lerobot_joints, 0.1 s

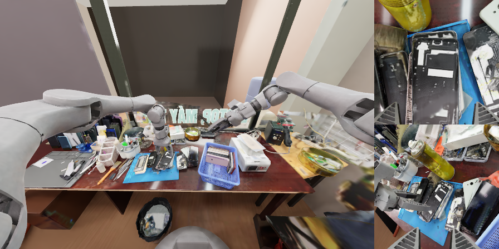R joints 34 -55 -73 -71 107 -79 19, 575 -115 314, 11 74 -67, 36 -65 -66, 36. L joints -44 36 111 -70 -147 60 47, 573 194 108, 8 0 -100, -18 -98 -2, 88. Base. Camera 45 25 667, 86 2 -51, 2 -100 -1
{"right_j1.pos": 34.0, "right_j2.pos": -55.0, "right_j3.pos": -72.8, "right_j4.pos": -71.1, "right_j5.pos": 107.1, "right_j6.pos": -79.4, "right_j7.pos": 19.2, "right_grip.pos": 30, "left_j1.pos": -44.0, "left_j2.pos": 35.6, "left_j3.pos": 110.6, "left_j4.pos": -69.6, "left_j5.pos": -147.4, "left_j6.pos": 60.1, "left_j7.pos": 46.5, "left_grip.pos": 73, "forward.pos": 0.0, "left.pos": 0.0, "turn_left.pos": 0.0}

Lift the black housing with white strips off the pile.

{"right_j1.pos": 34.0, "right_j2.pos": -55.0, "right_j3.pos": -72.8, "right_j4.pos": -71.1, "right_j5.pos": 107.1, "right_j6.pos": -79.4, "right_j7.pos": 19.2, "right_grip.pos": 30, "left_j1.pos": -40.9, "left_j2.pos": 34.0, "left_j3.pos": 110.6, "left_j4.pos": -67.0, "left_j5.pos": -143.2, "left_j6.pos": 59.1, "left_j7.pos": 43.1, "left_grip.pos": 73, "forward.pos": -0.3, "left.pos": 0.0, "turn_left.pos": 0.0}
